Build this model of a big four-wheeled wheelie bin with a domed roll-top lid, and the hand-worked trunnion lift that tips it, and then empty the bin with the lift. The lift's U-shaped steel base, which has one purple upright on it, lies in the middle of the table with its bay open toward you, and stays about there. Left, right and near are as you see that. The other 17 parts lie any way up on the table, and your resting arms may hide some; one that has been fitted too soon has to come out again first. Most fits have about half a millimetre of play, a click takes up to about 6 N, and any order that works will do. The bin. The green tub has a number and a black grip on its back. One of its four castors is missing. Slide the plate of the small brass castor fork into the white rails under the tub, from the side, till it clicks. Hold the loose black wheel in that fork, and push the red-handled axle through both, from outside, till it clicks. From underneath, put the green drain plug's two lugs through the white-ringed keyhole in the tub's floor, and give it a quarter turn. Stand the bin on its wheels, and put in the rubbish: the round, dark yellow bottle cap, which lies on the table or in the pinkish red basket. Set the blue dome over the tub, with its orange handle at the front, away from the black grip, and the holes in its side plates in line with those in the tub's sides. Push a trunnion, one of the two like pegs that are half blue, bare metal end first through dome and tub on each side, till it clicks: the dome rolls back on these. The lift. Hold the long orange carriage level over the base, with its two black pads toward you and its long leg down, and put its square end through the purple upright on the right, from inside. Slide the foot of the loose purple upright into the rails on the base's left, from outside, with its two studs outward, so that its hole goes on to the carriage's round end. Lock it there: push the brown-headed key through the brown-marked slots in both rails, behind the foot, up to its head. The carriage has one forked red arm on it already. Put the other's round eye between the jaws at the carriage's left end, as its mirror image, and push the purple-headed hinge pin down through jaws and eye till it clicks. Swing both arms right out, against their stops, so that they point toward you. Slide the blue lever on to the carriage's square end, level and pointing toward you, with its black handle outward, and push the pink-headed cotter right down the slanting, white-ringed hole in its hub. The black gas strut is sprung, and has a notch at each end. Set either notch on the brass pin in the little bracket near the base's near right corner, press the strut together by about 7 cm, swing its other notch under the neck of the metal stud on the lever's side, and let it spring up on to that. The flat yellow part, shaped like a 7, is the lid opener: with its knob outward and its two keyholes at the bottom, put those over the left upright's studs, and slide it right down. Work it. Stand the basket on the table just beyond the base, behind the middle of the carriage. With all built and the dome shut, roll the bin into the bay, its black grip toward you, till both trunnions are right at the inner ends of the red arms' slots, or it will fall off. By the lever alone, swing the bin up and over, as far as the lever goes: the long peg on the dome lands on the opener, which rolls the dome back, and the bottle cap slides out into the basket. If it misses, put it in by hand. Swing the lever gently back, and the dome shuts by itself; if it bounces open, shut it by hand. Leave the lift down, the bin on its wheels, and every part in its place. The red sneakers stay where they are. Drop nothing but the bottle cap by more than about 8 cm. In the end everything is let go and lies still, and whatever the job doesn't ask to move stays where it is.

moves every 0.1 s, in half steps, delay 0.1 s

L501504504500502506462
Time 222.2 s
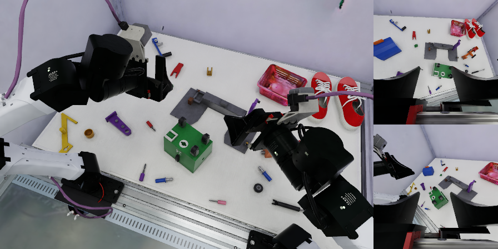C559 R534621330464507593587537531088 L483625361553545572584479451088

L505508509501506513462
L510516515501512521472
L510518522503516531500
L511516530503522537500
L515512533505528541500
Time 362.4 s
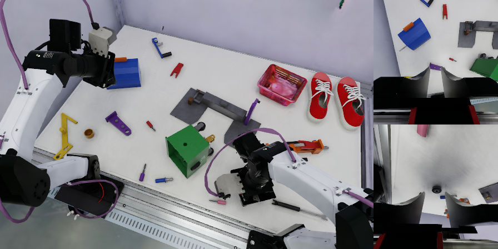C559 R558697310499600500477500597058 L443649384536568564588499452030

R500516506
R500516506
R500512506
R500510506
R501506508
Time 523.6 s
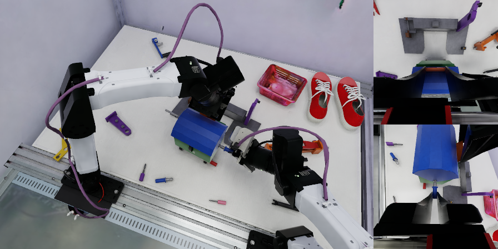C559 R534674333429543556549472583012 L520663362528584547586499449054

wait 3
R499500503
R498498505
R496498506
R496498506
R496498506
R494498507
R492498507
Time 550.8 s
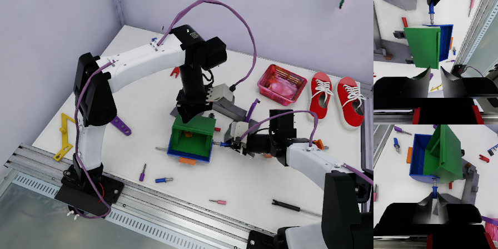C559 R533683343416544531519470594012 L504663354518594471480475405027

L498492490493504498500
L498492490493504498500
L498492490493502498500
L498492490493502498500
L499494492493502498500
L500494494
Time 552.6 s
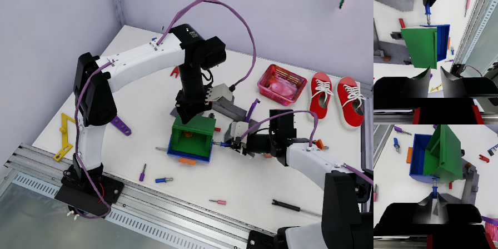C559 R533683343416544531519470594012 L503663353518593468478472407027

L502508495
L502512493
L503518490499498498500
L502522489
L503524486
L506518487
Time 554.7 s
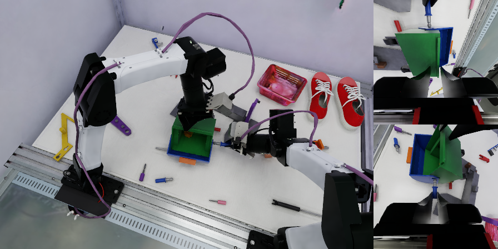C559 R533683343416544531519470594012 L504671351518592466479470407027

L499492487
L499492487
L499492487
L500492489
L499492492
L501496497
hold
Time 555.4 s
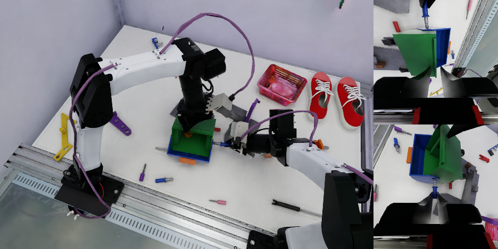C559 R533683343416544531519470594012 L504670350520592467479471407027

hold
hold
hold
L499498503500500500474
L499498503502500499474
L498498501500500500483
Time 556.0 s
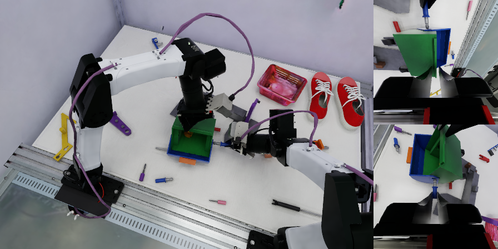C559 R533683343416544531519470594012 L504670349520592467480471407011

L501502504
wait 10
R500498500
R501498497
R501496497
R500496496
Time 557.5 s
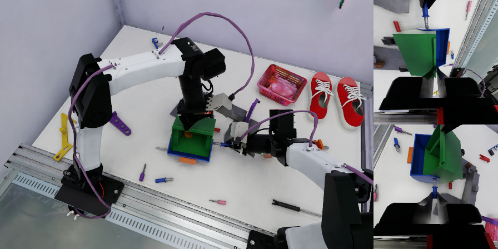C559 R533683342416544531519471594012 L504670349520592466480470407005

R500494496
R500492496
R500494494
R500496494
R500498496
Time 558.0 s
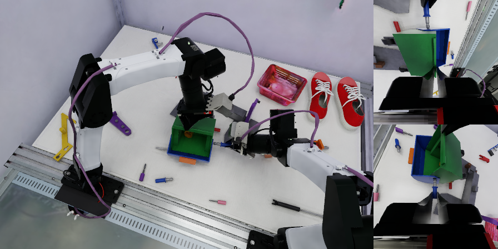C559 R533682342416544531519470594012 L504670349520592466480470407005

R500500496
R500502496
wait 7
R500502496
R500504496
R500504496
R501504497
R501504497
R501504497
R501504497
R499504498
R499504498
R499504498
R499504498
R499504498
R499504498
R499504498
R499504498
hold
hold
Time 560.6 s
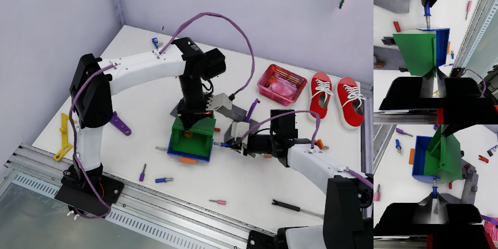C559 R533682342416544531519470594012 L504670349520592466479470407005

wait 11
R502500499
hold
hold
R499500498
R497500499
R496500500
R494498500
R492498501
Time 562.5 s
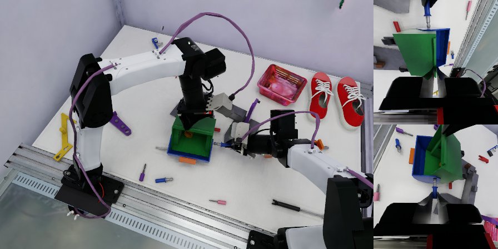C559 R533682342416544531518470594012 L504670349520592466479470407005

R492498501501500502490
R490500502
R489500500
R489498500
R489500498
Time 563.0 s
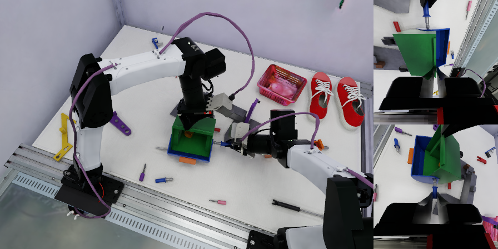C559 R533682342416543532518468593012 L504670349520592466479470407005

R490500497
R490500497
R490500497
R490500497
R490500497
R492500497
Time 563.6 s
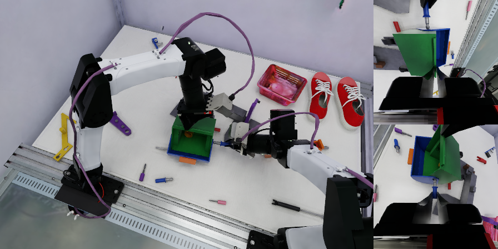C559 R533682342416543532519469593012 L504670349520592467479470407005

R492500497
R492500497
hold
hold
hold
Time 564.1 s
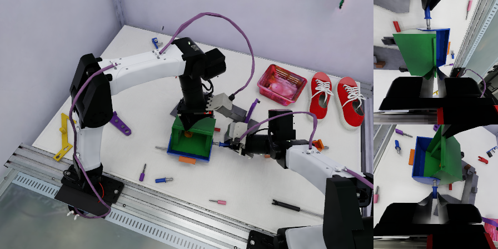C559 R532682342416544531519470593012 L504670350520592467479471407005

L499496498
L499494498
L500492496
L501490497499500498496
L501488497
L501488497
L499488492497500497496
L498486488496500500496
L497486486
L498486484
L498486484
L497486482493500498496
L497486480493500498496
L496486478493500498496
L495486476493500498496
L495486476491500499496
L495486474491500499496
L495486474491500499496
L495486474491500499496
L495486474491500499496
L495486474491500499496
L495486474491500499496
L495486476491500499496
L495488476491500499496
L495488476493500498496
L495488476493500498496
L495488476493500498496
L496488478493500498496
L495488481493500498496
L495488482493500498496
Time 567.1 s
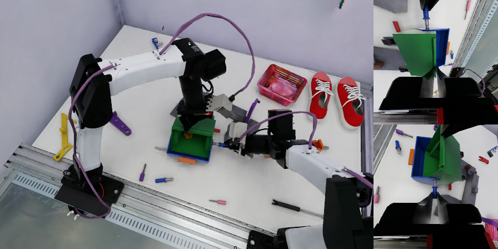C559 R532682342416544531519470594012 L504670348519592466479470407005

L497488486493500498496
L498488488
L498488488
L498488488
L498490488
L498490488
L498490490
L498490490
L498490490
L498490490
L498490490
L498490490
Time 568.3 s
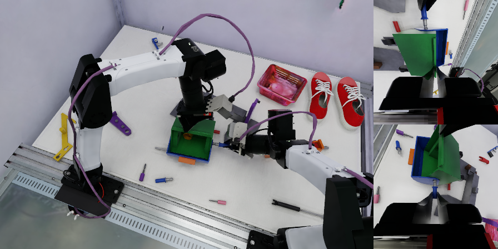C559 R532682342415544531519470594012 L504669348519592465479469407005

L499490492
L500492496
L500494500
L501494504
L501494504
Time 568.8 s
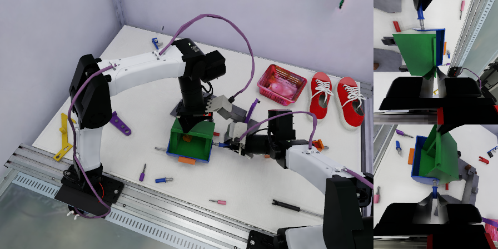C559 R532682342415544531519470594011 L503669346518591462480466408005

L501494504
L501496502503498497496
L501498502506500498496
R499500503 L501500502506500498496
L501502504507500497496
L502504506507500497496
L502506506510500498496
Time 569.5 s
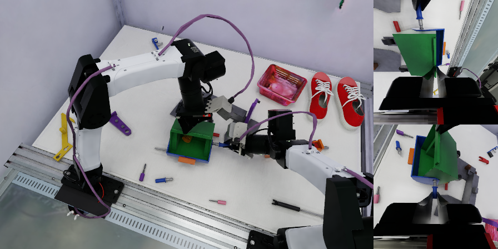C559 R532682342415543531519470594011 L503669345519591463480466408005

L503506507510500498496
L503506507510500498496
L503506507508502499496
L504506509508502499496
L504506509508502499496
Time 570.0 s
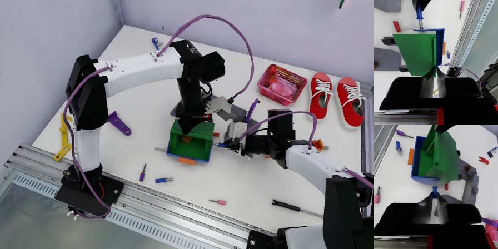C559 R532682342415543531519471594011 L503669345519591464480468408005

L504506509508502499496
L504506509508502499496
L504506509508502499496
L504506509508502499496
L504506509508502499496
L504506509506502498496
L504506511
L504506511
L504506511
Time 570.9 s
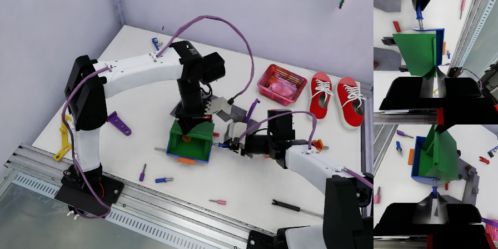C559 R531682342415544531519471594011 L503669345519592465480469407005

L504506511
L504506511
L504506511
L504506509
L504506509
L504504509
L503504507
L503504507
L503504507
L503504507
L503504507
L503504507
L502504506
L501504504
L501502502
R499500496
R499500496
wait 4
R500500496 L501502504
R500500494 L501502504
R500500494 L501502504
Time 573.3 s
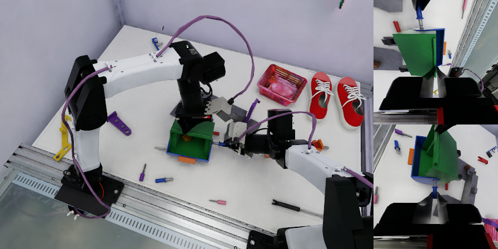C559 R532682342416544531519469593011 L503669346519592466479470407005

R499500492 L502502506
R501500491 L502502506
R501500491 L502502506
R501500491 L502502506
R499500492 L502502506
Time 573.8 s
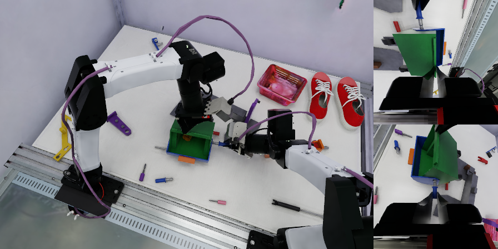C559 R532682342416544532519469593011 L503669346519592466478470407005

R501500491 L504502505
R499500492 L505502502
R499500492 L505500502
R499500492 L505500502
R501500491 L505500502
R501500491 L505502502
R499500492 L505502502
R499500492 L505502502
R499500492 L505502502
R501500491 L505502502
R501500491 L504500500
R499500492
R499500492 L503502501
R499500492 L503502503
R499500492 L503502501
R501500491 L504502500
R499500492
R500500494 L504502500
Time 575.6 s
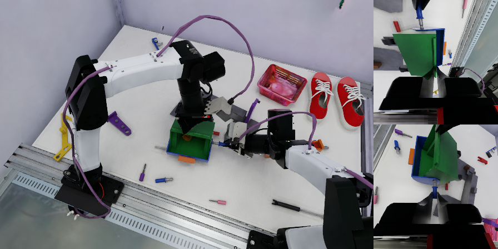C559 R532682342416544532519469593012 L503669346519592466478470407005

R500502494
R500502494 L503502503
R500502494 L503502503
R500502494
R500502494
R500502494
R500502494
R500502494
R500502494
R499502496
R499502496
R499502496
R499502496
R499502496
R499502496
R499502496 L503500501
R499502496 L501498502
R499502496 L501496502
R499502496 L501494502
R499502496 L501494502
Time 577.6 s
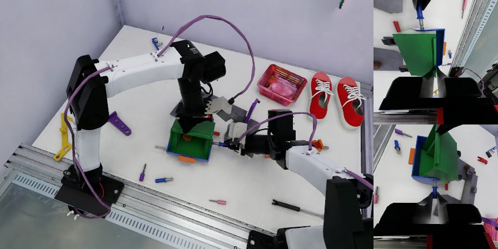C559 R532682342416544532519469593012 L503669346519592465478469407005

L501494502
L501494502
L501496502
L500496504
L500496504
L500494504
L500496504
L500496504
L500496504
L500496504
L500496504
L500496504
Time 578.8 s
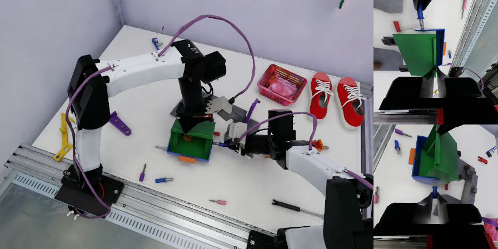C559 R532682342416544532519469593012 L503669346518592465478469407005

L499496503
L499496503
L499496503
L499496503
L499496503
L499496503
L499496503
L499496503
L499496503
L499496503
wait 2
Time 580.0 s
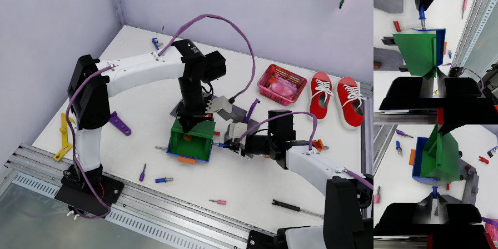C559 R532682341415544531519470594012 L504669346519592465479469407005

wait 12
L499498498
R501498504 L499500498
R501498504
R501498504
R501498504
R501498504
R501498504
R501498504
R501498504
R501498504
R500496504
R497496503
R495496504
R494496502
R493496503
R493496503
R491496504
R491496504
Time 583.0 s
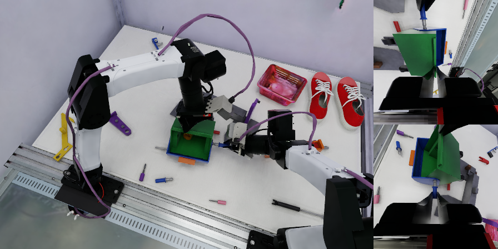C559 R531682341415544531519470594012 L503669347519592466479470407005

R489496504
R487496505
R487496505
R487496505
R487494505
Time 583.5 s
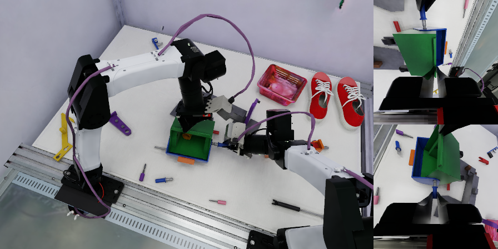C559 R531682342416544531519470593012 L503669347518592466479470407005

R489494504
R490494502 L503498497
R492496501 L503498497
R492496501 L503498497
R492496501
R492496501
R494496500
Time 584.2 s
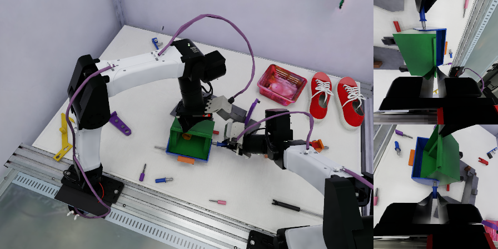C559 R530682342416544531518469593012 L503669347518592466479470407005

R494496500
R496496500
R496496500
R496496500
R496496500
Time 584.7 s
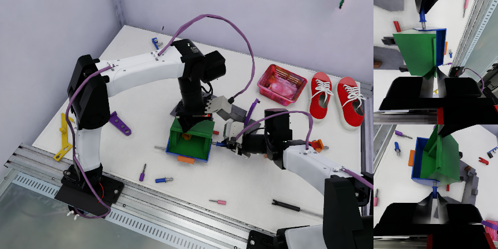C559 R530682342416544531519470593012 L503669347518592466479470407005

R496496500
R496496500
R497496499
R498496501
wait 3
R500498500 L501500502
R500498500498504501490
R499498498497504499490
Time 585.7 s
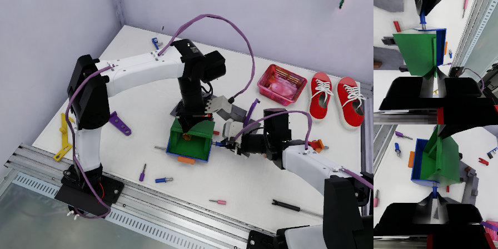C559 R529682342416544531519470594011 L503669347518592466478470407005

R499498498496506500490
R497498499497506497490
R497498499497508497490
R497498499499506496490
hold
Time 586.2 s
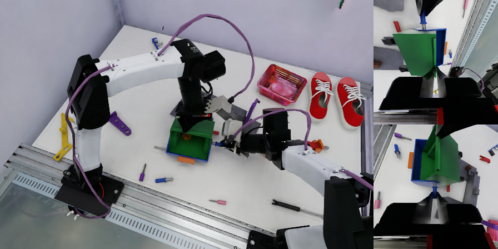C559 R529682342417545533522473594012 L503669347518592466479470407005

R499498498
R497498497
R495498498
R493498498
R493498498
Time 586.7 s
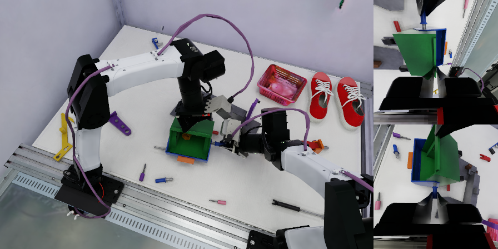C559 R528682342418546533523473594012 L503669347518592466479469407005

R493498498
R493498498 L504500499
R491498499 L504500499
R491498499 L504500499
R491498499 L504500499
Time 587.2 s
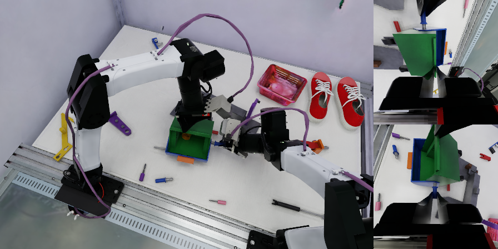C559 R528682343418546534524473593012 L502669347518592466480469407005

R493498498 L506500498
R493498498 L506500498
R495500498 L506500498
R497500497 L506500498
R497502497 L506500498
R497500497 L506500498
R497500497 L506500498
R497502497 L506500498
R497502497 L504500499
R497500497 L504500499
R497500497 L504500499
R497502497 L504500499
R497502497 L504500499
R499502498 L504502499
R500502496 L502502499
R500502496
R503502497
R503502497
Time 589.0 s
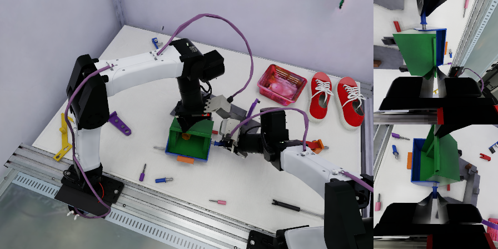C559 R528682343418546534524473593012 L502669347518592466480470407005

R503502497
R502502495
R502502495
R502502495
R502502495
R502502495
R502502495
R502502495
R502502495
R502502495
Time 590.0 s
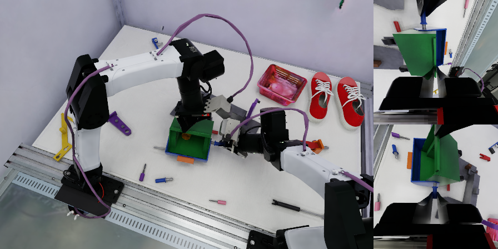C559 R528682343418546534523473593012 L502669347518592466480470407005

R500502496
R500502494
R498502494
R498502494
R499502496
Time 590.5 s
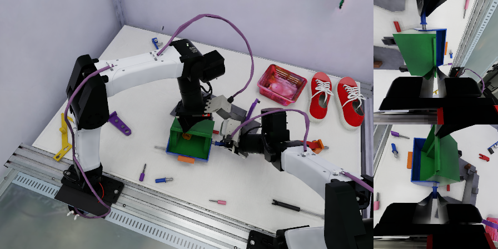C559 R529682343418546534523471593012 L503669347519592466479470407005

R498502494
R498502494
R496502495
R496502495
R498502494
R499502496
R498502494
R498502494
R498502494
R499502496
R497502497
R497502497
R497502497
R499502496
R499502496 L497502499
R499504496
R499504498 L498504501
R501504497 L498504501
R501504497 L498504501
R499504498 L498504501
R499504498 L498504501499498503520
L496504501499498503520
L496504501499498503518
R503504501 L475506503503498514500
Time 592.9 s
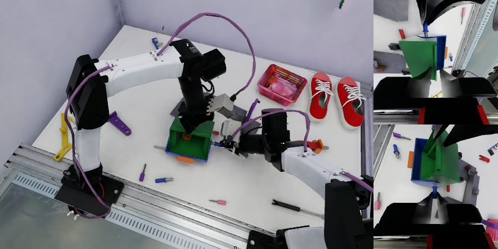C559 R528682342417545533522472593012 L507669347525590464476470408023

R503504501 L465510505505498519500
R503504501 L462510506506496521500
R503504501 L459512505505496524500
R503504501 L457512506505496524500
R503504501 L457514506505496526500
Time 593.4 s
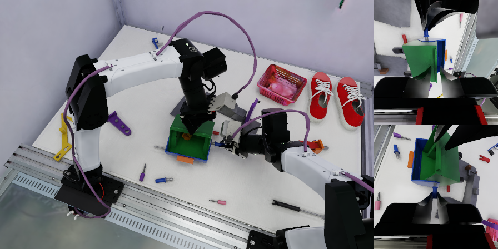C559 R528682342417545533522472593012 L509668347528589464474471408024

R503504501 L457514506505496526500
R503504501 L457514506505496526500
R503504501 L455514506505496526500
R503504501 L455514506505496526500
R503504501 L455514506505496526500
R503504501 L455514506505496526500
R503504501 L455514506505496526500
L460512507505496524500
L467512508505496519500
L477510507503496514500
L483510506504496511500
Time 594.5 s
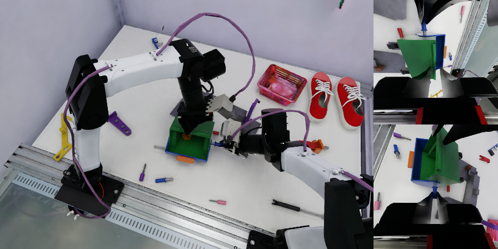C559 R528682342417545533522472593012 L505669346523591465477470408024

L485510506504496509500
L486510508504496509500
L487508505502498510500
L487508505502498510500
L487508505501496508500
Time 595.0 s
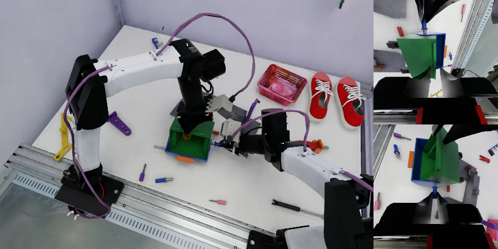C559 R528682342417545533522472593012 L505669346522591465477470408024

L489508506503496507500
L490510508503496507500
L490510508503496507500
L490510508503496507500
L490508508503496507500
L490510508503496507500
L491508505503498507500
L491508505502498506500
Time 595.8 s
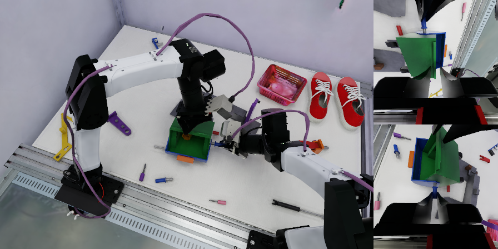C559 R528682342417545533522472593012 L504669347521591465477470407024

L491508505502498506500
L489492511500498506500
L485478516500496506500
L476450520503496507500
L472428523507496506500
L457436495512496504500
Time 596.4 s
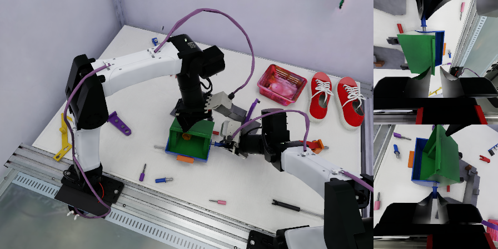C559 R528682342417545533522472593012 L503663348522592467478471407024

L445454463519498504500
L437470441523496504500
L435478435527494498500
L444488442531490491500
L449502457530486489500
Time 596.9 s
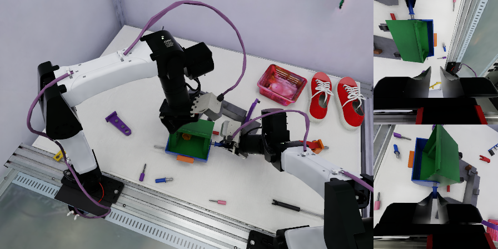C559 R528682342417545533522472593012 L491655337523594477477482404024

L452514463530482484518
L456520468530480478518
L458526473526478479514
L462532478525476471500
L468540482524474467500
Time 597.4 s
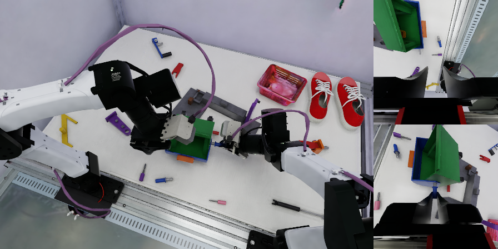C559 R528682342417545533522472593012 L478657326533594490480497402042

L477544490519476471500
L483546494515474466500
L490552497511472462500
L497550499509476469500
L502554499505476464500
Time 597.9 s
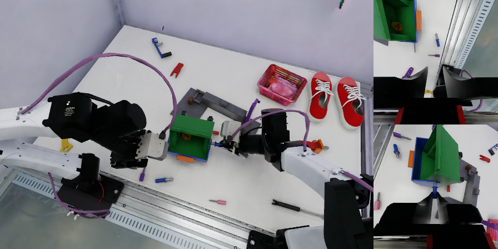C559 R528682342417545533522472593012 L466668320551586501488508401042

L513556501501474459500
L515554505501476468500
L519550504498476467500
L531538503496474461500
L530536506498478471500
